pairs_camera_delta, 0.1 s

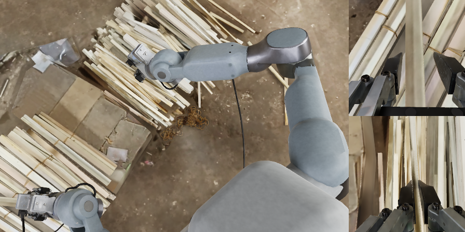R -142 -164 1341, -40 -4 92, 60 -77 22, 8. L -448 262 1089, -71 13 69, 9 -96 26, 39. Camera 1437, 0 -28 -96

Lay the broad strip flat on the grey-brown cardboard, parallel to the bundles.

R: position x=+0 y=+0 z=+0 grip=-8 | L: position x=+0 y=+6 z=+10 rotation rx=-0.4 ry=-0.2 rz=+0.6 grip=+1
